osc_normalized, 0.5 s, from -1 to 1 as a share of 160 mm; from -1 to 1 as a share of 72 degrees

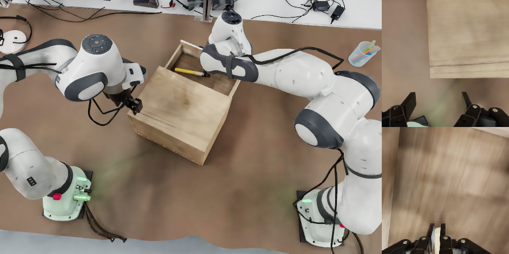R 516 -9 151, 2 19 -98, -99 11 0, 13. L 244 262 293, 1 0 -100, -37 -93 0, 70. Camera -174 1 1164, 39 3 -92, 9 -100 1

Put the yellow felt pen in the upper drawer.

[-0.002, 0.000, 0.003, 0.000, 0.000, 0.000, 1.00, 0.000, 0.000, 0.000, 0.000, 0.000, 0.000, -0.60]
